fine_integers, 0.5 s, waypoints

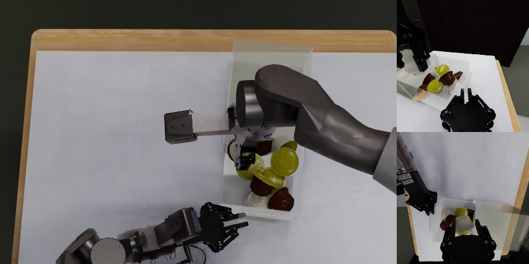R 395 -69 153, 1 9 -100, 100 4 2, 50. L 275 -75 74, 26 -93 -26, -96 -27 0, 9. Camera 98 4 1235, 29 0 -96, 0 -100 0
39516,-6892,15278,-21427,-22241,-1133,5025,27509,-7488,7440,16239,-12372,12434,924

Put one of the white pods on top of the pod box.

52153,-8835,16079,-22357,-22589,-2150,816,27513,-7479,7438,16233,-12371,12432,0
